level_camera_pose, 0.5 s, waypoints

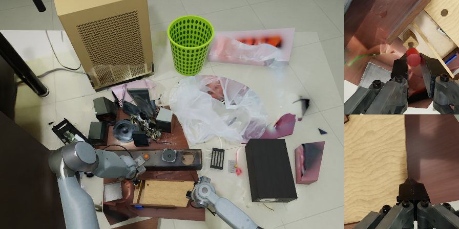R 77 1442 252, -19 98 8, 90 21 -38, 0. L -229 1387 335, 0 100 1, 67 1 -75, 16. Camera 1528, -1 88 48, 100 2 0
R519861313481598508590521462000 L443847334500600501567501425016

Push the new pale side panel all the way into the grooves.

R508860314486599506591516461000 L443847333500600500567500425004
